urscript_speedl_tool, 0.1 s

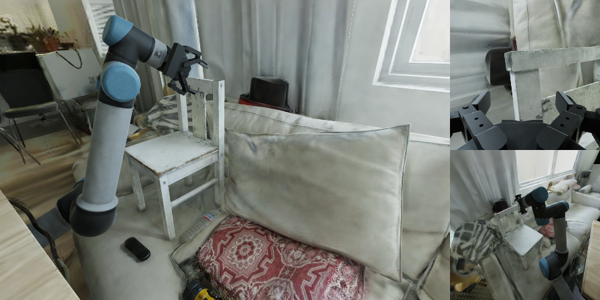R -94 124 784, 64 55 54, -47 83 -30, 85. Camera 592, -3 46 89, 100 7 0

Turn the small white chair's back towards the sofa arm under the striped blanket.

speedl(in_tool([-0.004, -0.004, 0.056, 0.00, 0.00, 0.00]), a=5)
rq_move(0)
